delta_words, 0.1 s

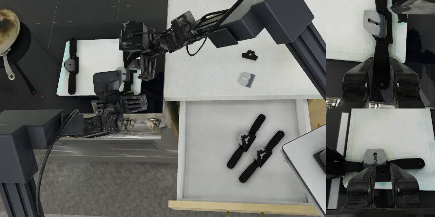R -223 777 452, -76 64 11, 4 -12 99, 22. L -242 823 376, -4 68 73, 100 0 5, 24. Camera 850, -15 92 36, 99 16 0

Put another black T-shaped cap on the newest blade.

R left 13 down 9 near 8 tipaway 1 ccw 1 tipleft 1 close 6 L right 0 close 11
